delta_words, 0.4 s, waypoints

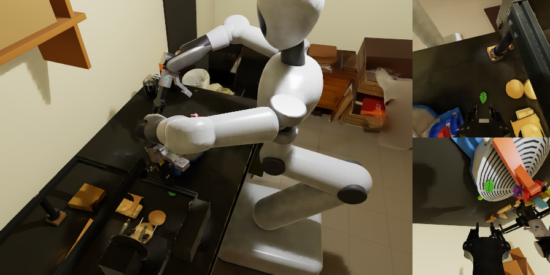R -237 803 992, -29 80 -52, 51 -33 -79, 33. L -160 915 677, 21 97 -16, -59 0 -81, 37. Camera 976, 0 69 72, 100 0 0

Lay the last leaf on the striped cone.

R close 1 L right 9 down 46 near 11 cw 5 tipright 1 open 1
